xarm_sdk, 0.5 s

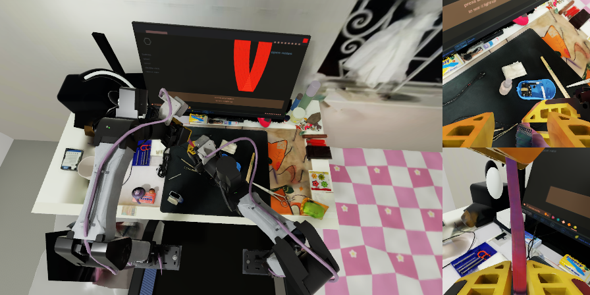R 349 82 231, 68 72 -11, 73 -68 1, 10. L 371 105 308, 43 -60 -68, -66 -72 22, 39. Camera 46 -19 901, 41 1 -91, 5 -100 2
right.set_servo_cartesian([349.1, 81.9, 231.5, 173.8, -83.7, 53.0])
right.set_gripper_position(90)
left.set_servo_cartesian([371.0, 105.1, 308.0, 161.7, -44.7, -29.4])
left.set_gripper_position(352)

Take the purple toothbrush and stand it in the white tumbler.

right.set_servo_cartesian([349.2, 82.0, 231.9, 173.6, -83.6, 53.1])
right.set_gripper_position(0)
left.set_servo_cartesian([367.2, 103.1, 311.1, 163.5, -45.6, -31.2])
left.set_gripper_position(0)
